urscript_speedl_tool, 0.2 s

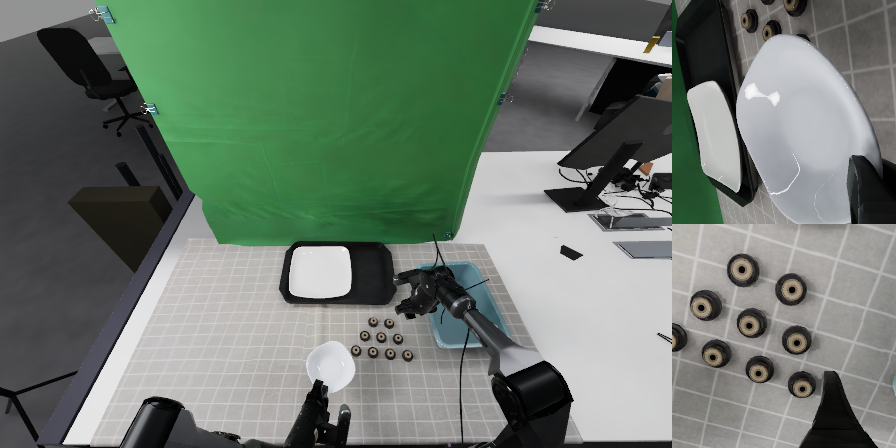R 219 777 382, -4 99 11, 96 1 28, 39. L -46 818 188, 23 65 72, -17 76 -63, 3. Camera 923, -1 72 69, 100 2 0

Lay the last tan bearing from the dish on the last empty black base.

speedl(in_tool([0.000, 0.000, 0.000, 0.00, 0.00, 0.00]), a=5) # right
rq_move(154) # right
speedl(in_tool([-0.061, -0.025, 0.113, 0.01, -0.49, -0.39]), a=5) # left
rq_move(255) # left
